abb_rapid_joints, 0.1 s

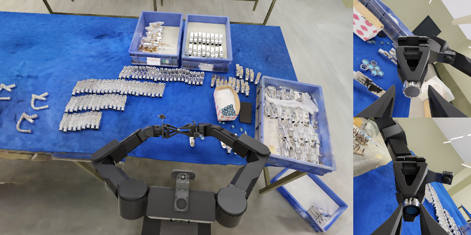R joints -67 33 84 -87 -16 22 -38, 434 23 167, -10 100 0, 70 7 71, 23. L joints 48 -42 -64 91 112 -30 -29, 431 44 164, 10 -100 -1, -70 -7 71, 45. Camera -111 19 1220, 52 3 -86, 7 -100 1
T_ROB_R: MoveAbsJ [-67.1,33.3,84.0,-86.9,-15.8,21.9,-37.8], vmax, fine, tool0;
T_ROB_R: g_MoveTo 22.5;
T_ROB_L: MoveAbsJ [48.1,-41.8,-64.2,91.3,111.6,-30.2,-28.9], vmax, fine, tool0;
T_ROB_L: g_MoveTo 44.8;

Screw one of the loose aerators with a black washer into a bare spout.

T_ROB_R: g_MoveTo 15.9;
T_ROB_L: g_MoveTo 37.2;
